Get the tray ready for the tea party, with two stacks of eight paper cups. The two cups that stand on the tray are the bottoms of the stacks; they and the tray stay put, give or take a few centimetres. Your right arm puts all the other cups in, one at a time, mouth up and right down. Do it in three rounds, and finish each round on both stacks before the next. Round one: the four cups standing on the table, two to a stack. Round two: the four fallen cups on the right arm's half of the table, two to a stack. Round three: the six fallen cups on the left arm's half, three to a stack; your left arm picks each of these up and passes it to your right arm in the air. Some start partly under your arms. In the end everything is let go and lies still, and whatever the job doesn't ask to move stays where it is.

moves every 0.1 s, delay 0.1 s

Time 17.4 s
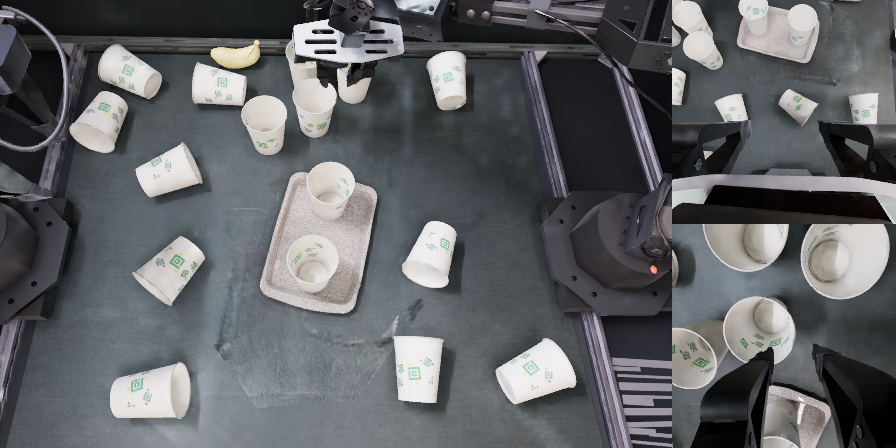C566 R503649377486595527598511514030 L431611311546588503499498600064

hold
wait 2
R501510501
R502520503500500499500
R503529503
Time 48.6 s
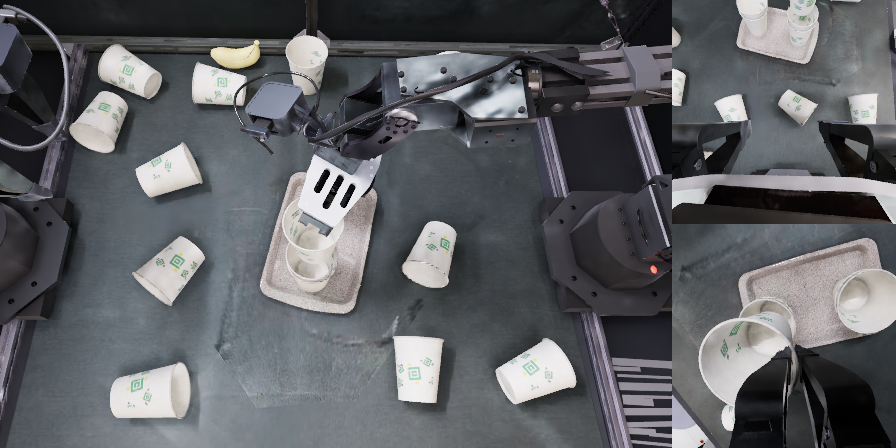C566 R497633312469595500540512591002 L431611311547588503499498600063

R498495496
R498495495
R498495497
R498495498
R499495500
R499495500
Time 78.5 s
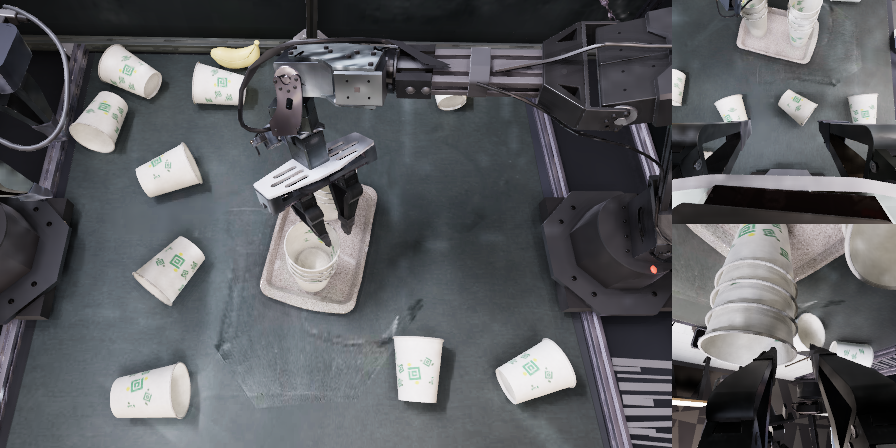C566 R503643307519587454582511555025 L432611311547588503499498600063

R512471492496503503500
R522486488494504503500
R525501486492505504500
R522508485492505507500
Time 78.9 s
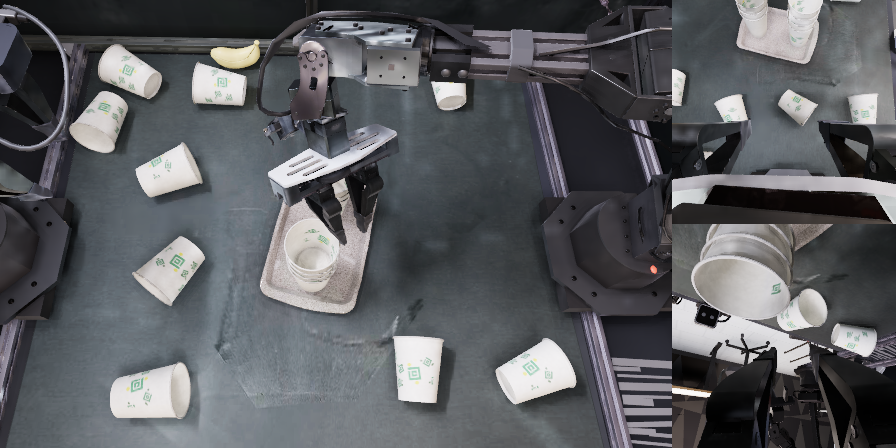C566 R509635303514585449583518552025 L432611311547588503499498600063

R521511486491506509500
R521512484491507510500
R522512484491508510500
R523513483491507510500
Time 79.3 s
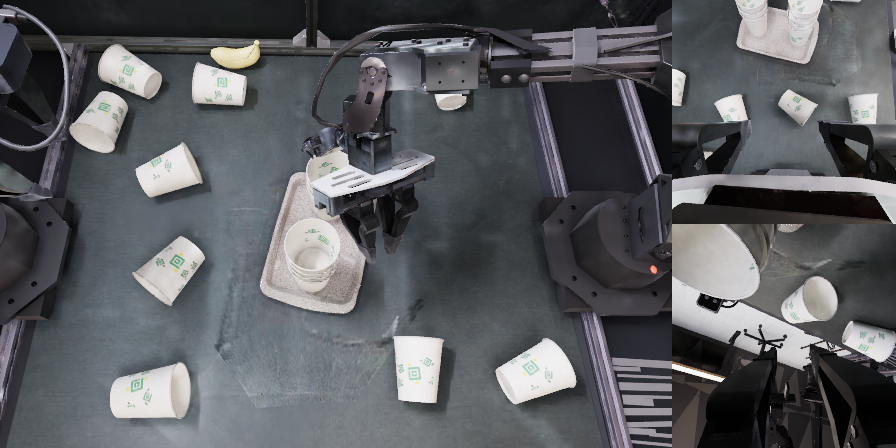C566 R517638297501580439583533544025 L432611311547588503499498600063

R524516482491508509500
R524519483491508509500
R524523482490508509500
R523527483490509509500
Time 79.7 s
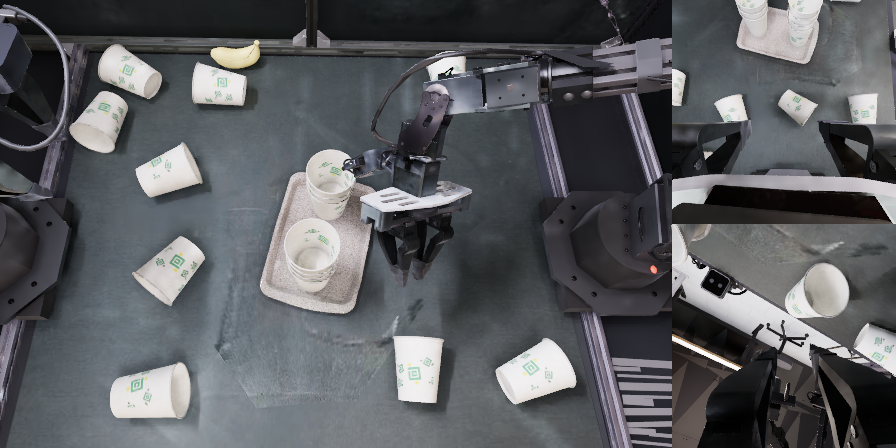C566 R527643290486572432580549535025 L432611311547588503499498600063

R515532486490509507500
R508534490490508504500
R504532493491506502500
R503529495492505500500
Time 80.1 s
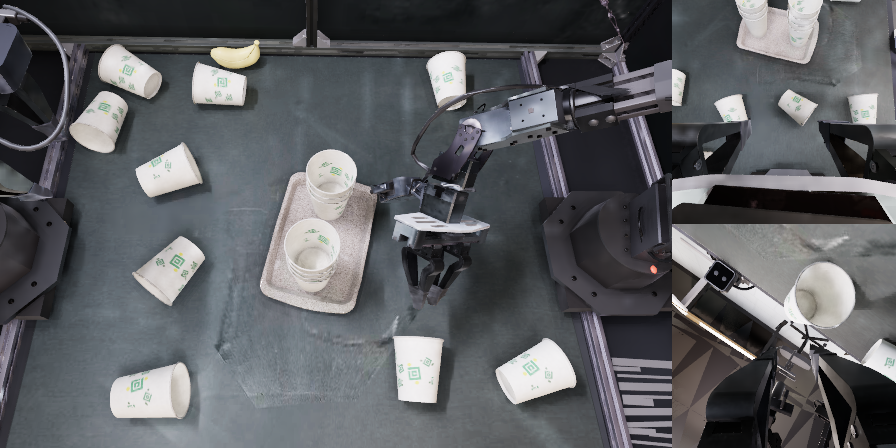C566 R531652286474562426576560523025 L432611311547588503499498600063

R498523496494504502500
R494519497496503503500
R493516497497503503500
R494514497497502502500
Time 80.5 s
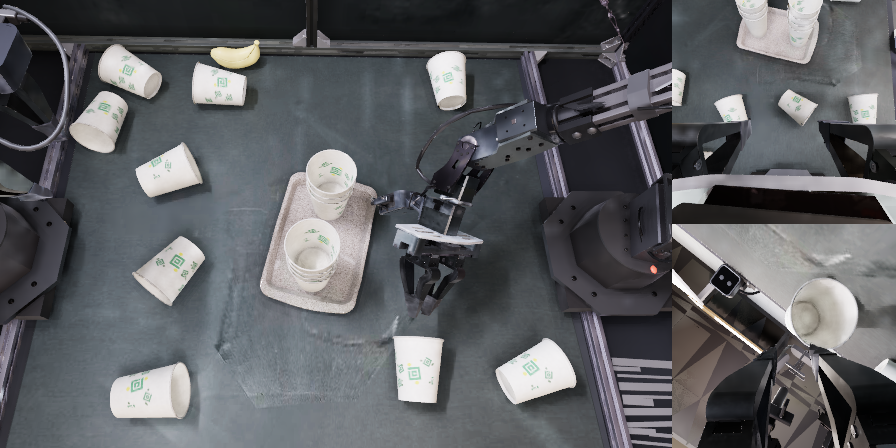C566 R529656285467556424573566518025 L432611311547588503499498600063

R495514497497502501500
R496514497497501501500
R497514496498501501500
R498513496498501500500
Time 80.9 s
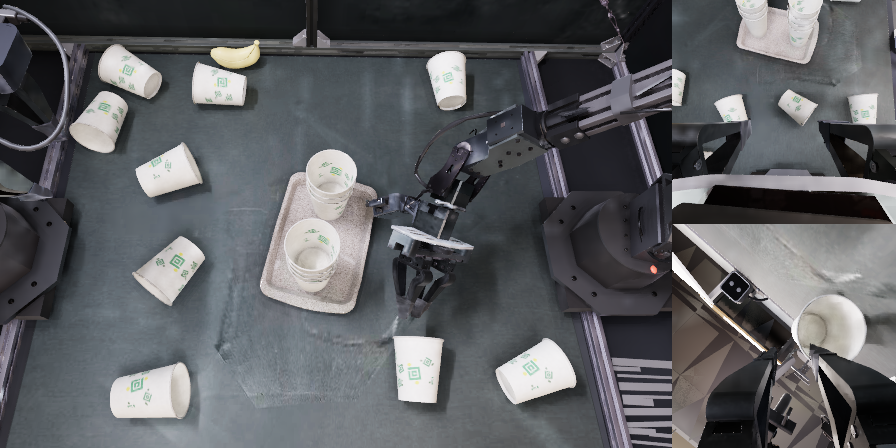C566 R526658285463553424570570515025 L432611311547588503499498600063

R500511496
R502509498
R504509498
R503508497
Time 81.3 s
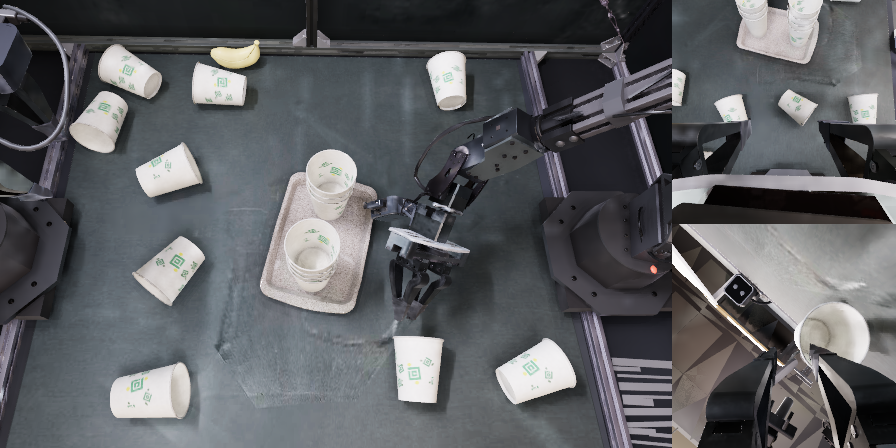C566 R526659285462552424569571514025 L432611311547588503499498600063

R503508497
R503506498
R501503499
R501501499
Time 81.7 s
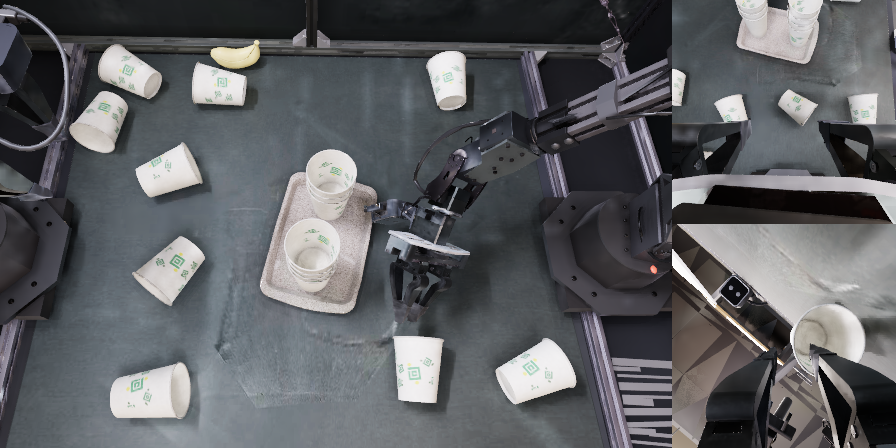C566 R526661284463553423570570514025 L432611311547588503499498600063

hold
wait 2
R501503491500498500500
R502506481500497499500
R500509475
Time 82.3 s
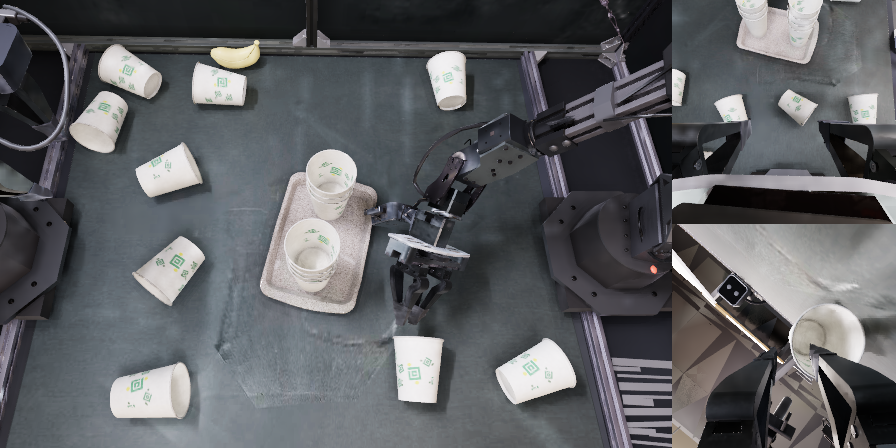C566 R527662281465552423571569515025 L432611311547588503499498600063

R498510475
R494508483500501501500
R493507488500502501500
R494504494
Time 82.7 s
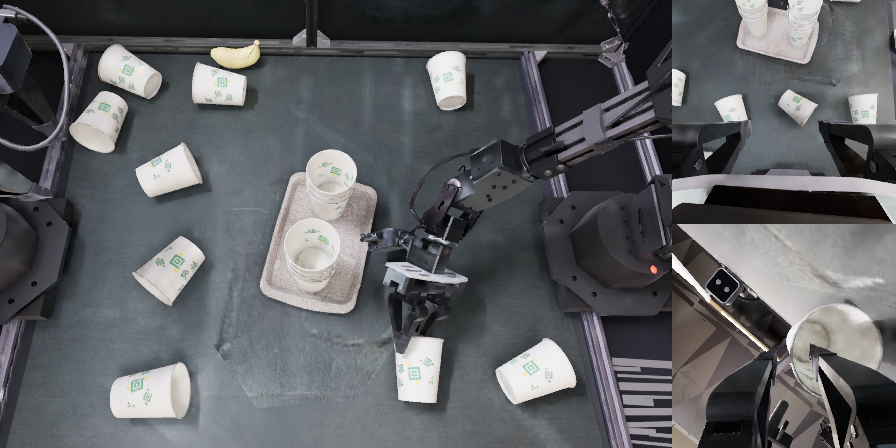C566 R526665274465552422570570515025 L432611311547588503499498600063

R497502498
R498500500501501501475
R498500502501501501475
R498500501501500501488
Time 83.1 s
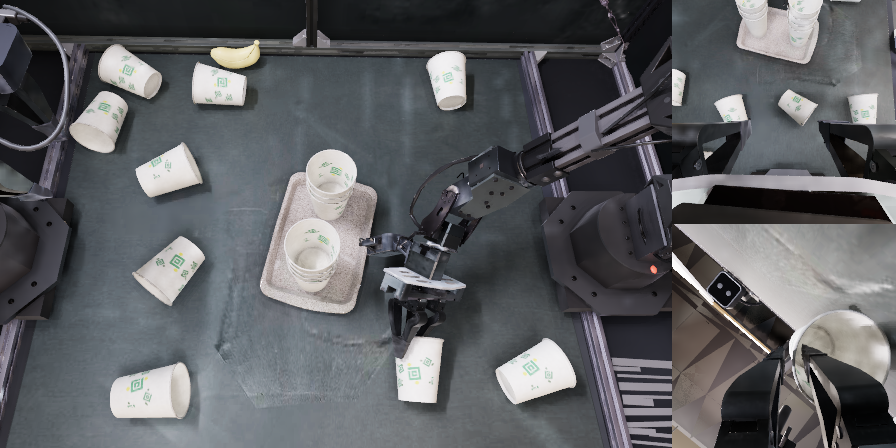C566 R525665273464552423570570514003 L432611311547588503499498600063

hold
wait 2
R498490501
R497479500500500503498
R492465505503500504498
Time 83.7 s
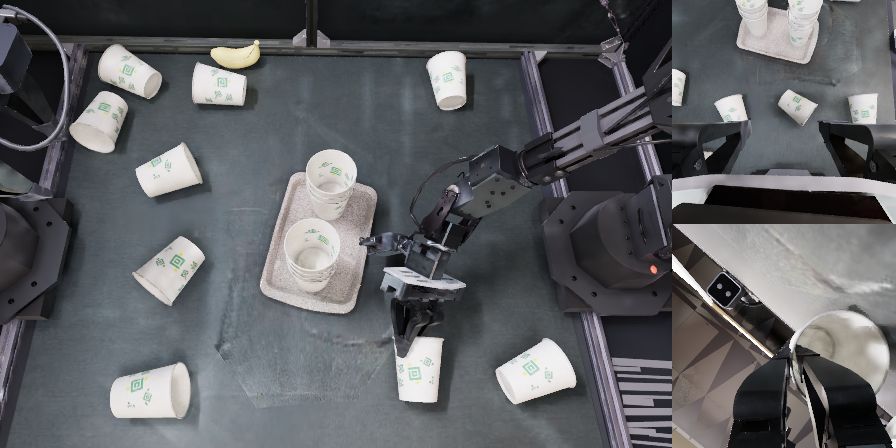C566 R525663273464553423570570515003 L432611311547588503499498600063

R488456509506499505498
R483459518512498503498
R481465526517498502498
R479471532521499502498
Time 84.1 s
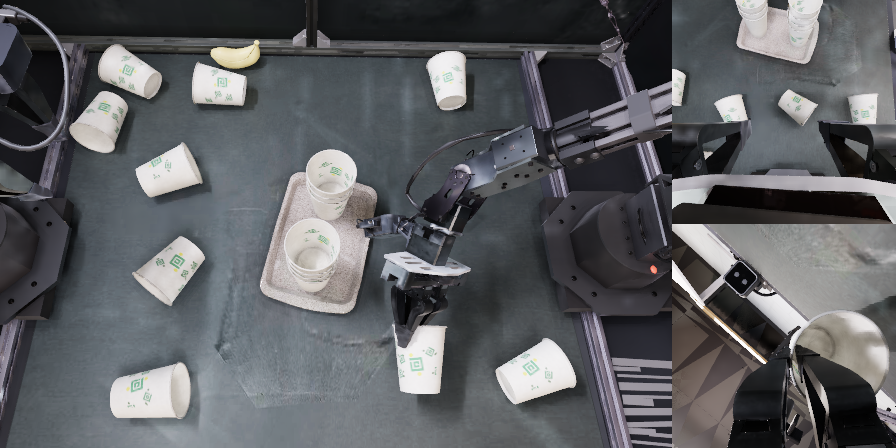C566 R522651278466564431569567528003 L432611311547588503499498600063

R479472535523499502498
R479471537524499502498
R481471537524499501498
R482470537524500501498
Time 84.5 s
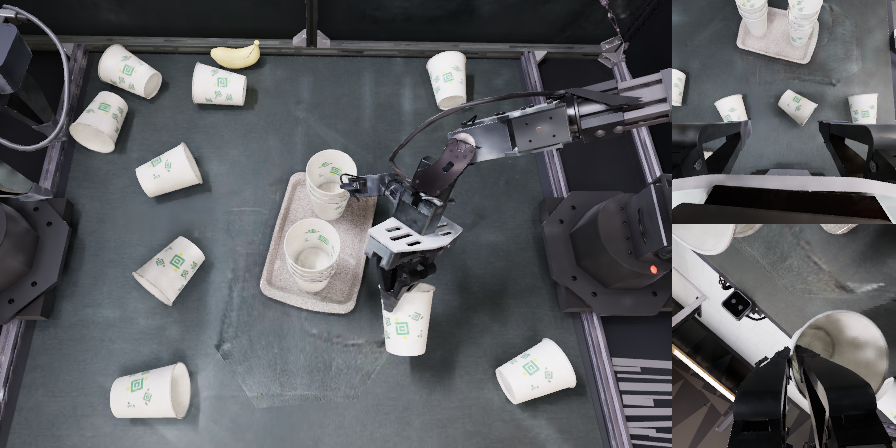C566 R517645288468579448569557544003 L432611311547588503499498600063

R483469536524500501498
R484468535524500501498
R484467533523499502498
R484466532523499502498
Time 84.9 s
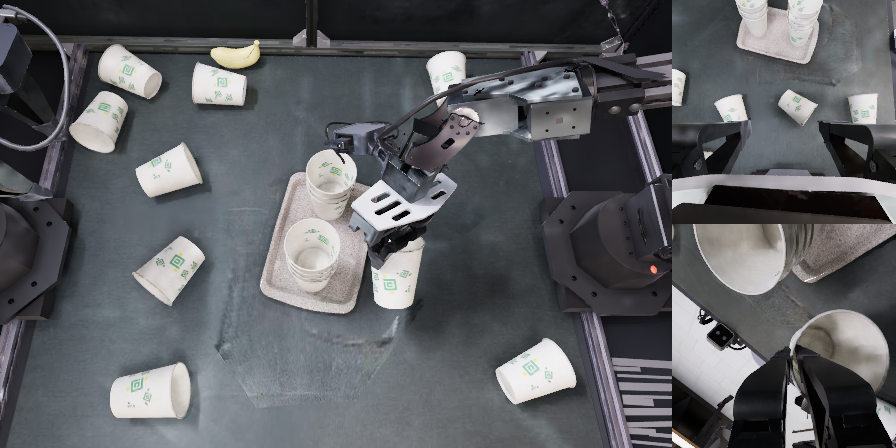C566 R513637300470591471569541559003 L432611311547588503499498600063

R483466532524501502498
R482469531524501502498
R481471531524501502498
R479477533524502501498
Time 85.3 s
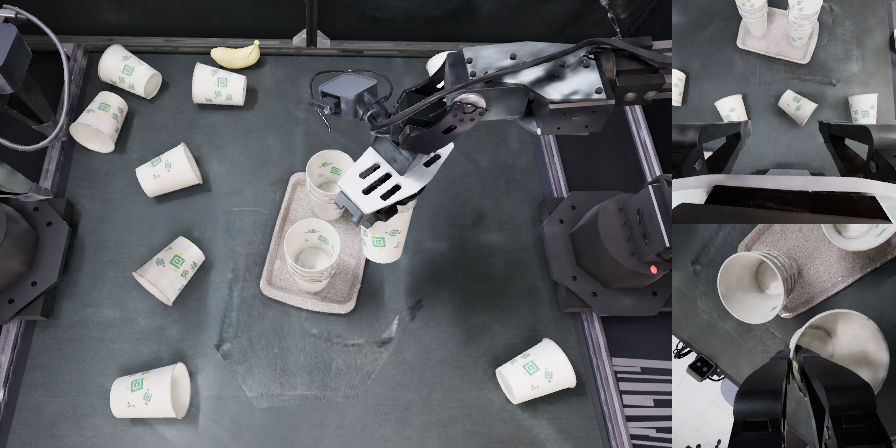C566 R508628311470595501568521570003 L432611311547588503499498600063

R476480534524503501498
R473488533522503501498
R475493530519502501498
R478496525516502502498
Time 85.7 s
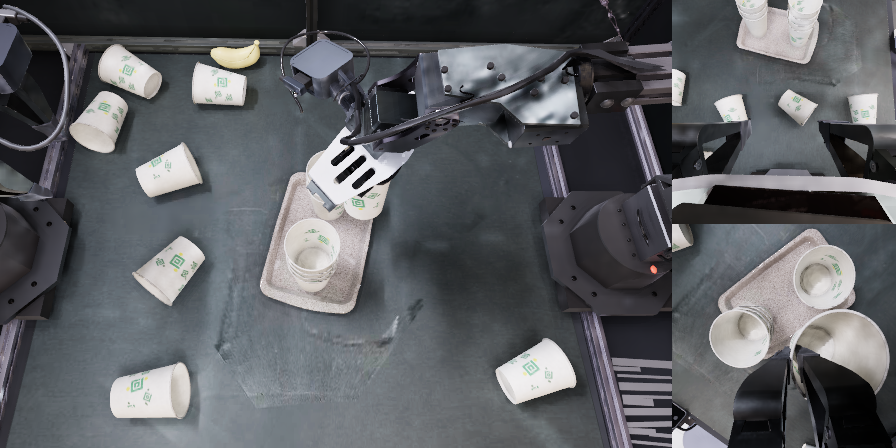C566 R501626321471593525569502573003 L432611311547588503499498600063

R484494517510502502498
R486494513508502503498
R487494513507502504498
R487495514507503504498
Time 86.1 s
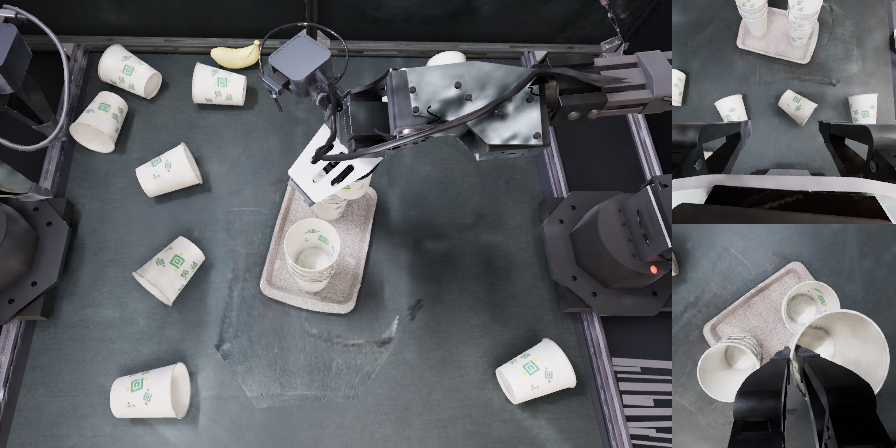C566 R498627325472590533569495573003 L432611311547588503499498600063

R487495513507502504498
R488493511506502504498
R488492509505502504498
R489492509505502504498
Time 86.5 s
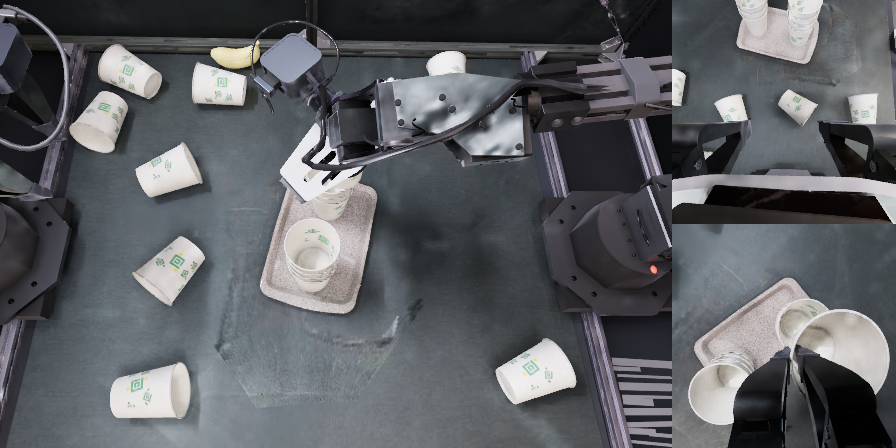C566 R496628328472588539569490572003 L432611311547588503499498600063

R489493509505502504498
R490492507504502505498
R492492505502502505498
R493491503501501504498
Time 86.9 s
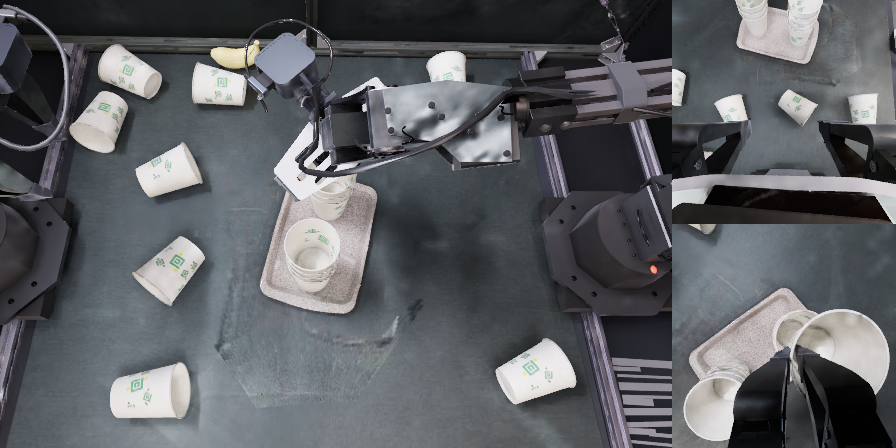C566 R495629330471586542569488571003 L432611311547588503499498600063

R494492502501502504498
R494492503501502504498
R495492502501501503498
R495493502
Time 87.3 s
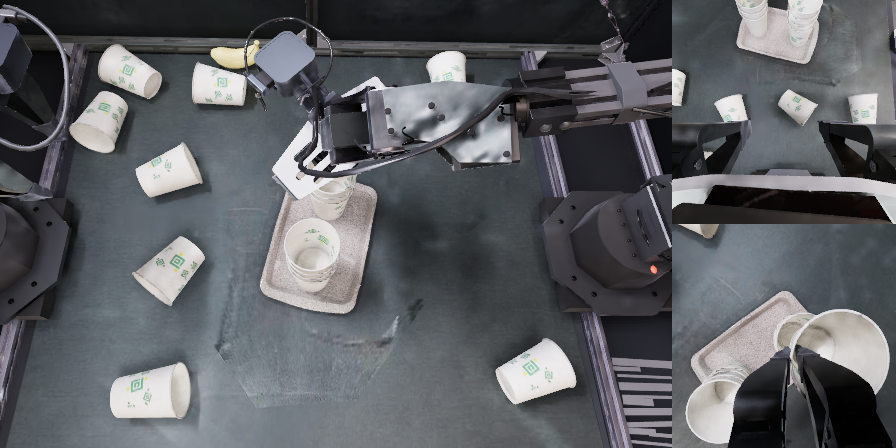C566 R494628330470585543570489571003 L432611311547588503499498600063

R497494501
R498498501
hold
hold
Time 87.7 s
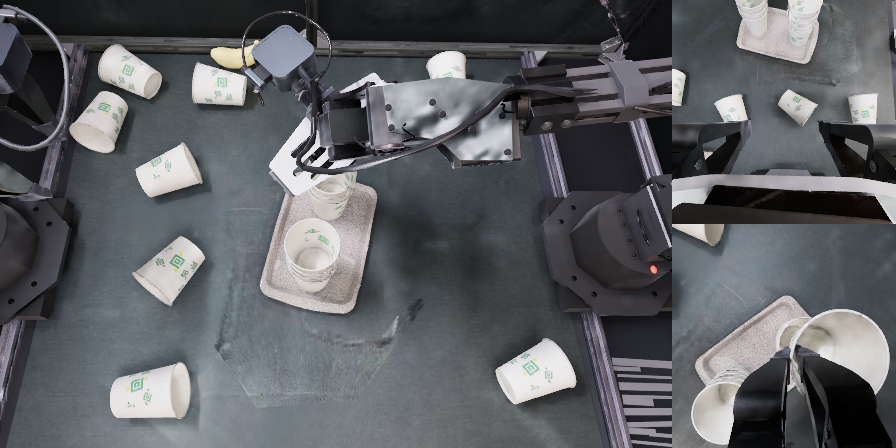C566 R493627330469585543570489571003 L432611311547588503499498600063

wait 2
R503508501
R506518502
R506525501
R505527501
R504526501
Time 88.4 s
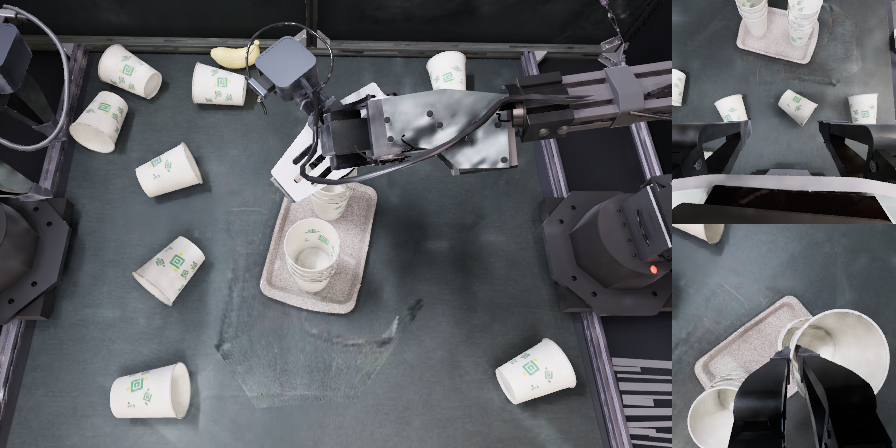C566 R493632330468584543570491571003 L432611311547588503499498600063

R505528501499501498498
R505526501
R505525502
R504522502
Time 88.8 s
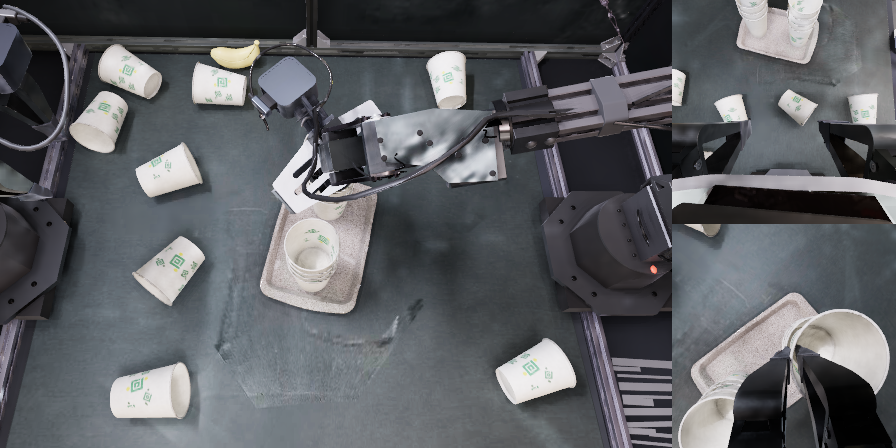C566 R493640330467584542570492570003 L432611311547588503499498600063

R504520501
R504517501500500499498
R504514501
R504510502
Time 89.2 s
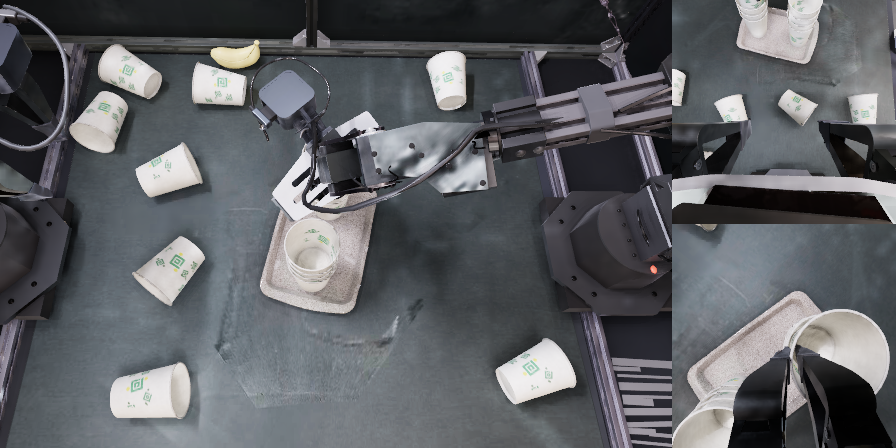C566 R492643330466584542570493571003 L432611311547588503499498600063

R506508502
R506506502500500498523
R506506501500500498523
R506506501500500498517
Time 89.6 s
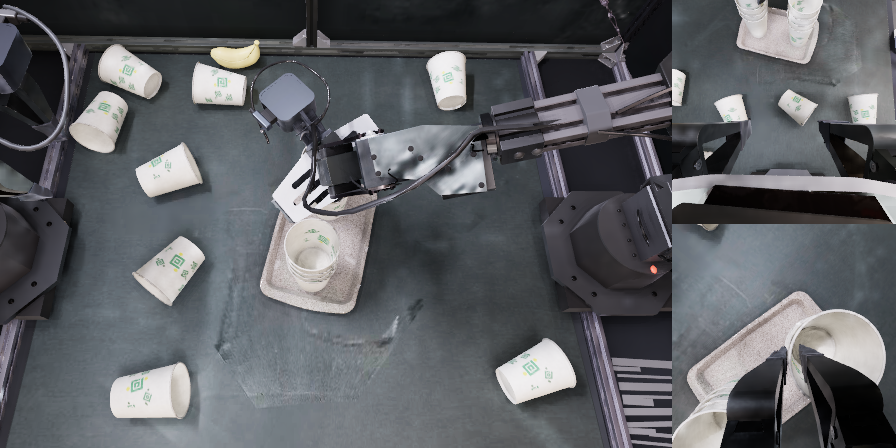C566 R493644330467584542570492571022 L432611311547588503499498600063

R505504502
R502501501
hold
hold
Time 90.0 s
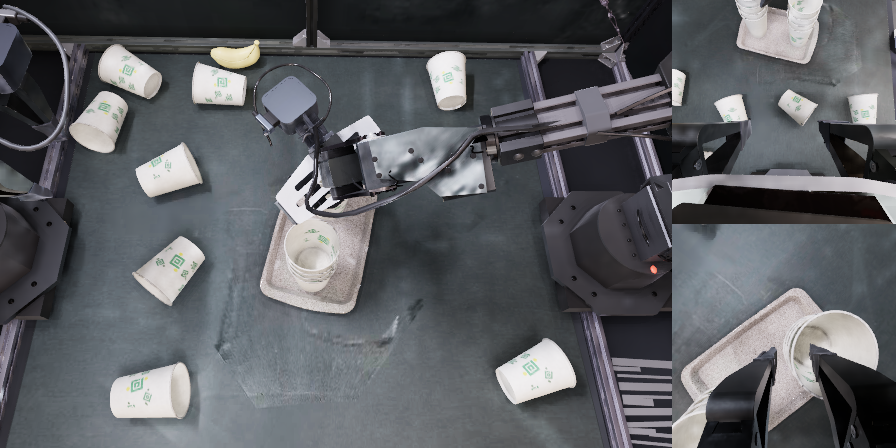C566 R494645330468585542570491571025 L432611311547588503499498600063

R499491500500500501500
R497481500
R501467493500499503500
R505456485501497504500
R513466476501495503500
R519480467501492502500
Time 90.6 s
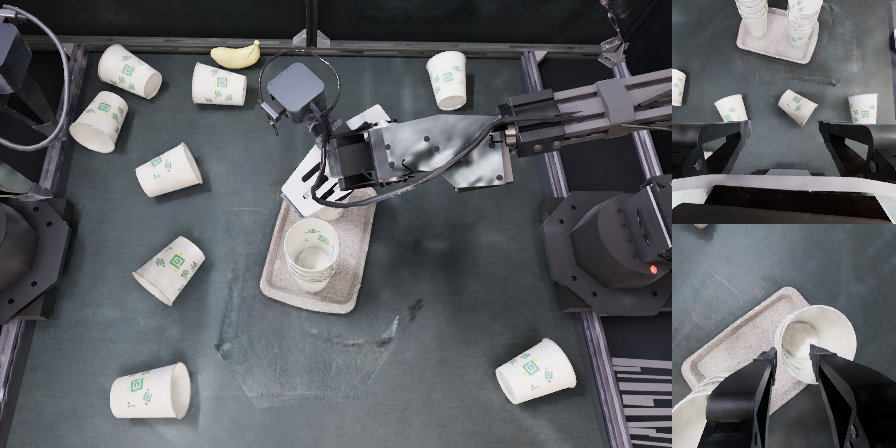C566 R497636328467584543570491571025 L432611311547588503499498600063

R526493465502492500500
R522497473502494499500
R522499475502494500500
R525501474502494502500
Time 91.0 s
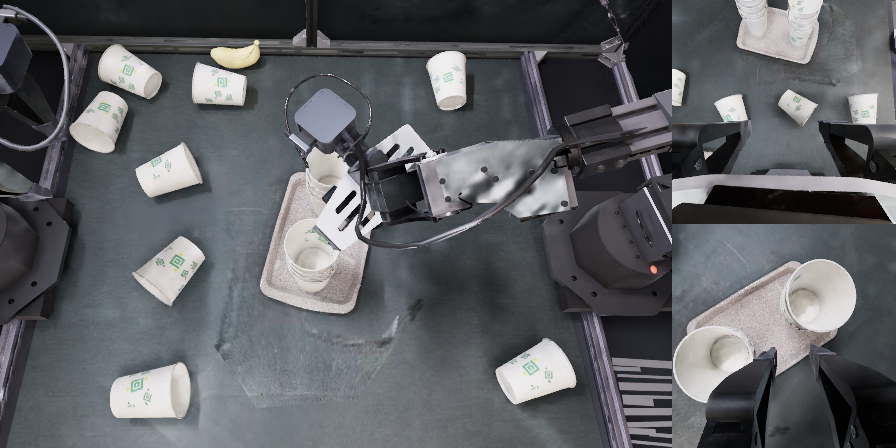C566 R505635318465584542563488576025 L432611311547588503499498600063

R528502470502493502500
R520502475502494502500
R520503475502493502500
R523504474502493502500
